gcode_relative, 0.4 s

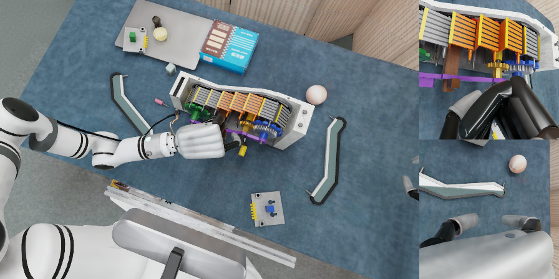R 349 -408 218, 43 40 -81, 88 -1 47, 31, tips 3 97 124, -7 125 146, -14 81 85, -30 80 74, -46 82 66. L 306 2 163, 46 -52 -72, 1 -81 59, 23, tips 8 97 120, 27 119 144, 22 86 74, 40 82 70, 57 84 62. Camera 138 -5 751, 24 8 -97, 33 -94 1

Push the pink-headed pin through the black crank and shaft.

T1 G91 G1 X0.0 Y0.0 Z0.0 A0.0 B0.0 C0.0 S33.7
T2 G91 G1 X5.1 Y55.3 Z-6.9 A1.9 B5.6 C4.5 S22.9
